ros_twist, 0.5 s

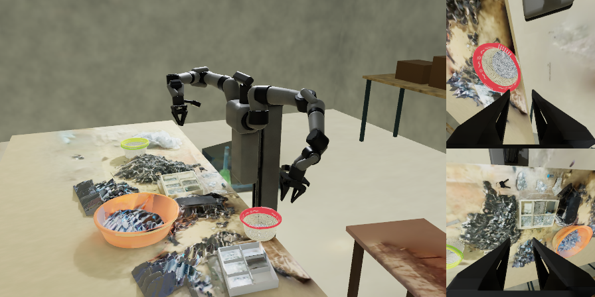R 340 -86 277, -2 22 -98, 1 98 22, 40. L 95 589 144, 28 -5 -96, -95 17 -28, 39. Base. Camera 763 1768 834, -31 -89 -34, -94 33 0

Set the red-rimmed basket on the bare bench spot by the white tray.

right_twist: {linear: {x: 0.000, y: 0.000, z: 0.000}, angular: {x: 0.00, y: 0.00, z: 0.00}}
right_gripper: {position: 0.040}
left_twist: {linear: {x: 0.002, y: -0.001, z: 0.003}, angular: {x: -0.01, y: -0.01, z: 0.00}}
left_gripper: {position: 0.040}
cmd_vel: {linear: {x: 0.000, y: 0.000}, angular: {z: 0.000}}
